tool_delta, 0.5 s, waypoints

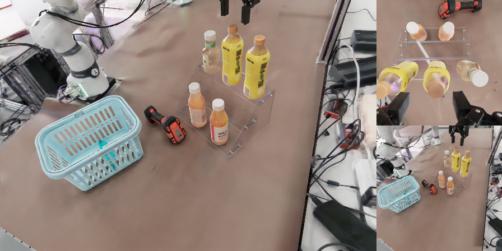R 98 349 703, 0 100 0, -64 0 77, 64. Camera 748, -9 76 65, 99 12 0

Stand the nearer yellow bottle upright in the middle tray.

R499506533500500500460
